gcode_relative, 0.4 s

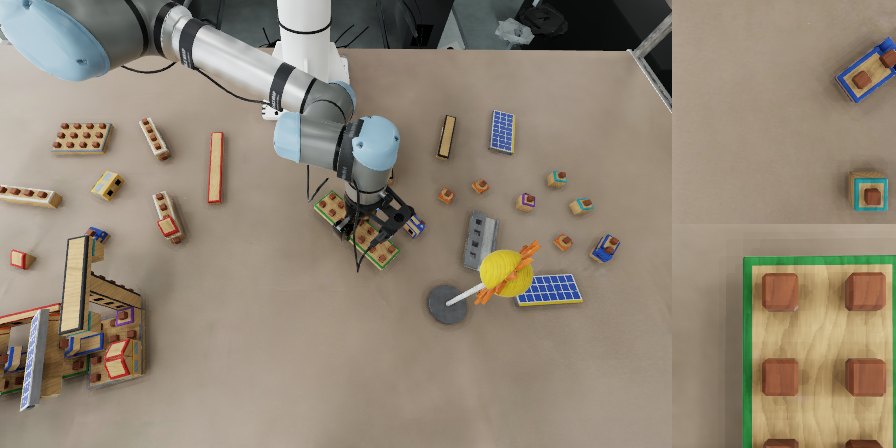R 495 105 32, 1 0 -100, 66 -75 0, 64. L 454 789 224, -4 0 -100, 10 -100 0, 88. Camera 800 5 697, -43 7 -90, 6 100 5

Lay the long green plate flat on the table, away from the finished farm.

T1 G91 G1 X0.1 Y-0.3 Z-10.7 A0.0 B0.1 C-0.2 S23.6
